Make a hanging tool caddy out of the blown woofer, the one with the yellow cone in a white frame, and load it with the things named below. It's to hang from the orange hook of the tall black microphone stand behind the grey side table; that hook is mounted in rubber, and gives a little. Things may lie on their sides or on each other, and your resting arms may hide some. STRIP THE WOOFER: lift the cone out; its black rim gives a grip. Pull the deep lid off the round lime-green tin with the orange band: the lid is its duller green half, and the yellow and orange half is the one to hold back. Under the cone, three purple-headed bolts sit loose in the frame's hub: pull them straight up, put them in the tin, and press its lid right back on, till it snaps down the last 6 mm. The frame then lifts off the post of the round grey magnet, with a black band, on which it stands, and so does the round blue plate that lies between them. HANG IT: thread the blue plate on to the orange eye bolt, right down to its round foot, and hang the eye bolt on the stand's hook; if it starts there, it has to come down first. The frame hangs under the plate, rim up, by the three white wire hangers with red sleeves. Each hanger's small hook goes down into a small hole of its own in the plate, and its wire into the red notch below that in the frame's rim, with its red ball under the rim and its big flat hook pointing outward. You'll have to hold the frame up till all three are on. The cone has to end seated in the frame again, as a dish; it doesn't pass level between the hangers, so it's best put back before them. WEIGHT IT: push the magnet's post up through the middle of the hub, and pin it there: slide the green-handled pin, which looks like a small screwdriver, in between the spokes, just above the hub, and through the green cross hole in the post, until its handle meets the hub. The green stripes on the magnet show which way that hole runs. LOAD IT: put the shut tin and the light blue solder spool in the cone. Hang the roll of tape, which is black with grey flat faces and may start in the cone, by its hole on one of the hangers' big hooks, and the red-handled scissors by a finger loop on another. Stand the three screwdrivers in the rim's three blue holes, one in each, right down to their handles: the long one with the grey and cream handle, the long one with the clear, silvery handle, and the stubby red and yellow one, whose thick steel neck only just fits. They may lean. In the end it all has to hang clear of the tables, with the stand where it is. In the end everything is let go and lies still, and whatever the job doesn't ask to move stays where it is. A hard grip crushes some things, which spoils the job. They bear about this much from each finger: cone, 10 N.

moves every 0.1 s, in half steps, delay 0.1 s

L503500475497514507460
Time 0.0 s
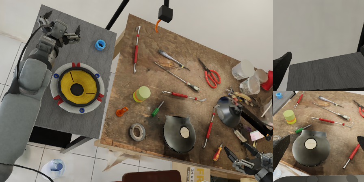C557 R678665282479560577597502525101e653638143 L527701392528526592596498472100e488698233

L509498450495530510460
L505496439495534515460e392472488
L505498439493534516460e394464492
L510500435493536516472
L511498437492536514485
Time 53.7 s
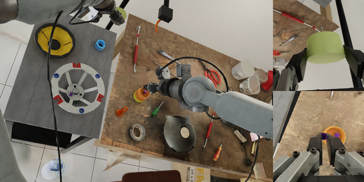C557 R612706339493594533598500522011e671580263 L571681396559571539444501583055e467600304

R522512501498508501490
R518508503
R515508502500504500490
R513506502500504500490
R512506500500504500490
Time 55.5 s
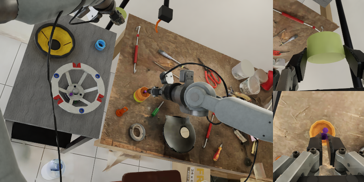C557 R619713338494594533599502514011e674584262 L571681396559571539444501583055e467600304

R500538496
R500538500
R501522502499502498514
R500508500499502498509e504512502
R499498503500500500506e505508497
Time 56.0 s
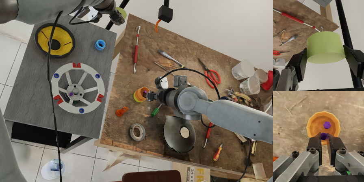C557 R619721337494594532599502514015e673588265 L571681396559571539444501583054e467600304

hold
hold
hold
R499470503
R499440503
R499452505
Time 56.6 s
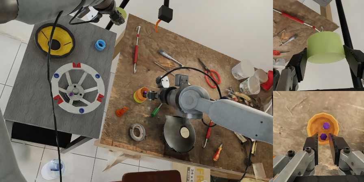C557 R619718337494595531599502514019e674588264 L571681396559571539444501583054e467600304

R498482504e507500489
hold
hold
hold
hold
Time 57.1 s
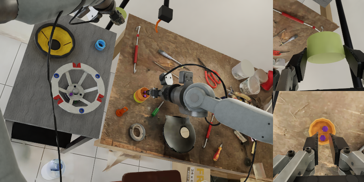C557 R619714337494594532599502514019e675586261 L571681396559571539444501583054e467600304

hold
R479494501502488503507
R462488502502474508507
R455486499503470510505
R458484504503472510500
R462486502503476510500
R469486507504480507500
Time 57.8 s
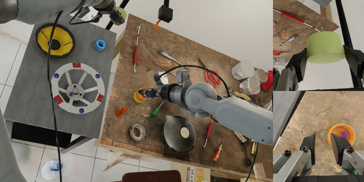C557 R609711337480593531593508536025e676586260 L571681396559571539444501583054e467600304

R476488503503482505500
R486492504502490503500
R490494503501494502500e486482508
R488494503501492502500e483480510
R489494505501490502500
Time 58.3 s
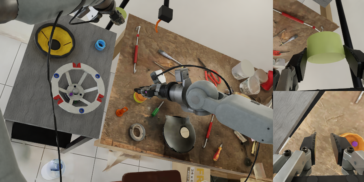C557 R603709337472591530587511547025e675585261 L571681396559571539444501583054e467600304

R492496502501492502500
R492496502501494502500
R491496501501494502500
R492496502501494502500e486484508
R492496502501494502500e485482509
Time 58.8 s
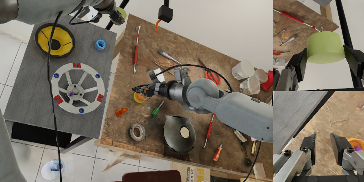C557 R600708337469591529584512553025e674583262 L571681396559571539444501583054e467600304

R499498503
hold
hold
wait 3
R495498503500498500500e498500504
R479496508503490501500e494502509
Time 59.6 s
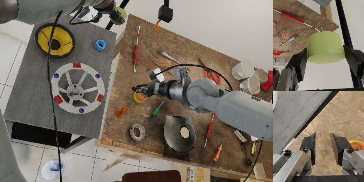C557 R600708337468590528583512555025e672582263 L571681396559571539444501583054e467600304

R459492513507480503500e490506518
R438488514508472505500e485510525
R422486515509464504500e479516531
R408484511509456504500e476520538
R400486505509452504500e472526543
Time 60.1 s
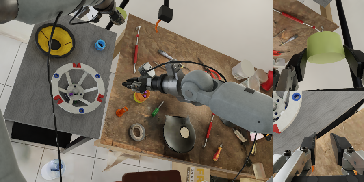C557 R585705340459588525566510575025e668584269 L571681396559571539444501583054e467600304

R396490498509448504500e467530546
R395492485508444502500e464534548
R400496479507442500500e461538547
R407498475506442499500e458542547
R418504473505444497500e457546545
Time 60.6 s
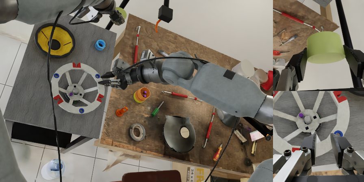C557 R560703335450586507519503598025e659592280 L571681396559571539444501583054e467600304

R428506471504448495500e457550540
R439510474505452492500e457550538
R451510478504456491500e457550533
R462510483502462492500e458548528
R470510490502468492500e462546523
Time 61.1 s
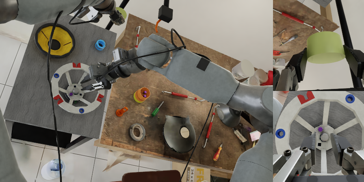C557 R545706327459590488473500596025e648603290 L571681396559571539444501583054e467600304

R479510492504472491500e465542519
R481508495502478492500e470538516
R486506497500484493500e474532511
R491506501501490495500e481524507
R494502501501494497500e490514503
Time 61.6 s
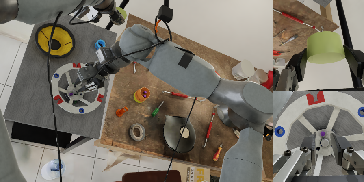C557 R542709325470594483452501588025e640612294 L571681396559571539444501583054e467600304

R496500500e497506502
hold
hold
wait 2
R499524498
R498546497500502500500
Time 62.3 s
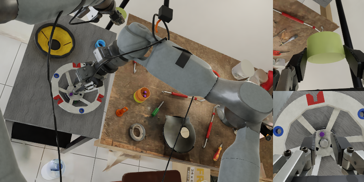C557 R541709326471594482451501587025e639614294 L571681396559571539444501583054e467600304

R501540495
R501532497
R499530503
R502528499
R502524499
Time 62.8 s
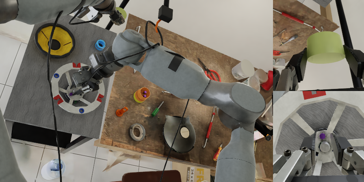C557 R541718325471594482451502587025e638619295 L571681396559571539444501583054e467600304

R501520502e502524496
R502520499e502524496
R499512498
R501508502
R502508503
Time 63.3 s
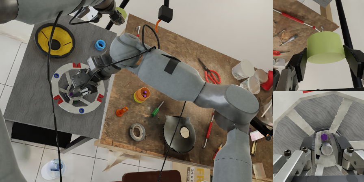C557 R541722325472594482451502587025e637623294 L571681396559571539444501583054e467600304

R501510502
R500512500
R502512499
R502510499
R501506502500502500474
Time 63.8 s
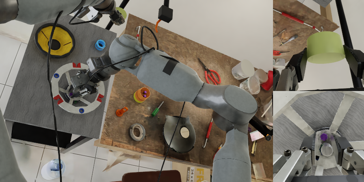C557 R541724325471594482451502587025e637624294 L571681396559571539444501583054e467600304

R501504502500502500474e503512498
R500502500500500500485e503510498
R502502499500500500490
R502502499500500500490
R503502501500500500490
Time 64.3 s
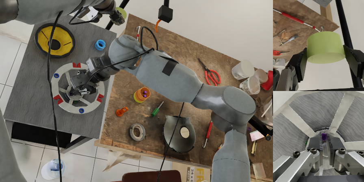C557 R541725325471594482452502587010e637625294 L571681396559571539444501583054e467600304

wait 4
R502486499
R502470499
R500438500
R497414502
R501414506498504504490
R506424506495508508490
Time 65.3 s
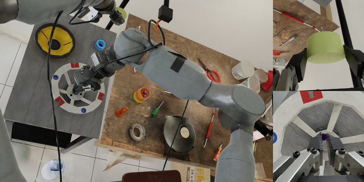C557 R541713325471594482452502588010e640620293 L571681396559571539444501583054e467600304

R524452509488516514490
R533468512483522518490
R555464518481526519490
R563448518485526521490
R569452521490524518490
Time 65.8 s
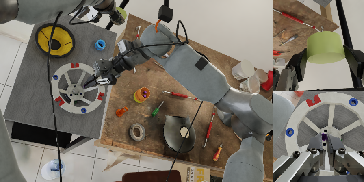C557 R550700328455586476467509594010e652619287 L571681396559571539444501583054e467600304

R565466514491518512490
R557474510491516508490e541484468
R561486512497516502490e538478470
R573498516500514496490
R572502510499514494490
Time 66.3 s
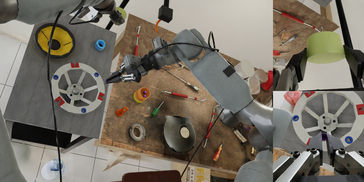C557 R567694332445581479482513598010e666617278 L571681396559571539444501583054e467600304

R541500506500508496490
R544506506501508495490
R554512507502510492490
R573518512503514489490
R542510507503508493490e516480483
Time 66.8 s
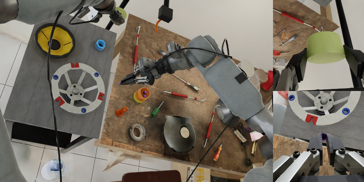C557 R582696334448584485493513599010e672616271 L571681396559571539444501583054e467600304

R541510506503508493490e516480483
R555514506504510488490
R572520510504514488490
R540510504503508493490
R543512505503508493490
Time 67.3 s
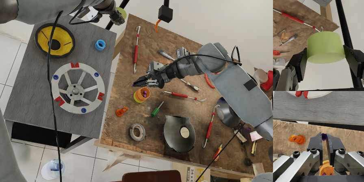C557 R596700336454588492503510599010e677613266 L571681396559571539444501583054e467600304

R554514507505510490490
R566518509506514487490
R540512504505508492490
R527512502502506496490
R528516504503506493490
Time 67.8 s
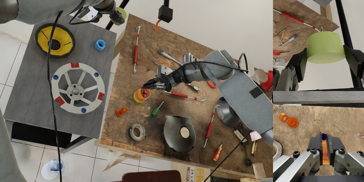C557 R608704338460592500512506599010e681612260 L571681396559571539444501583054e467600304

R530518503503506493490
R521514499
R518512499501502497490e501488497
R515510502502504496490e500486500
R514506503
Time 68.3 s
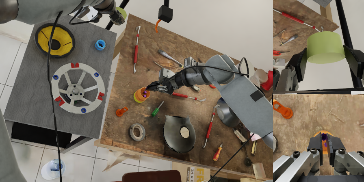C557 R614708339464593503516503599010e682612258 L571681396559571539444501583054e467600304

R509502499501502497490
R509504499
R508502502
R508504502501502497490
R508504502
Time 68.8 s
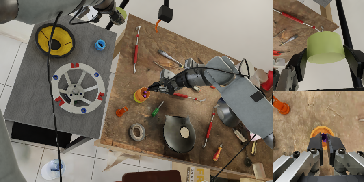C557 R616709339466594504517502598010e682611258 L571681396559571539444501583054e467600304

hold
hold
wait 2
R491514501
R481530500
R482538494
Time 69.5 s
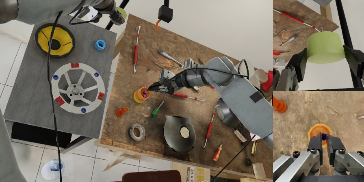C557 R616711339467594505518501598010e682611258 L571681396559571539444501583054e467600304

R491538496
R496538498
R497536499
R499522498500500500514
R499508498500500500509
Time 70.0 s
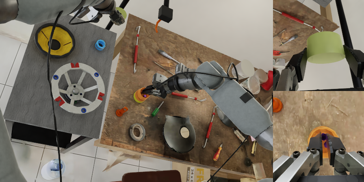C557 R615720339467594505518502598011e681615260 L571681396559571539444501583054e467600304

R498500501500498500506
hold
hold
hold
R497470499
R497440499
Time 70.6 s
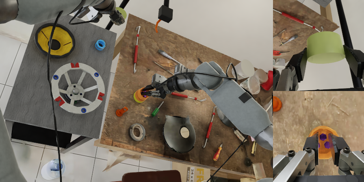C557 R615720338467594504518502598019e681615261 L571681396559571539444501583054e467600304

R498450504
R498480504
hold
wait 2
R522492482499512503500 L520510479500504500490
R543482467501522506500 L538522458500508500490
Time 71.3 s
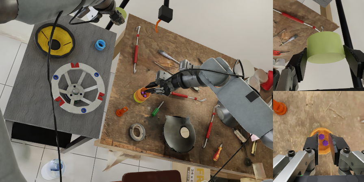C557 R615713338467594505519502598019e682612258 L571681395559571539444501583054e468600304

R553476463504524507500 L551530441500512500490
R524482478502512503500 L531520462500508500490
R521482478502512503500 L529520463500508500490
R536478471503520505500 L537524457500510500490e515496505
R553476463504524507500 L549532442498512501490e519498507
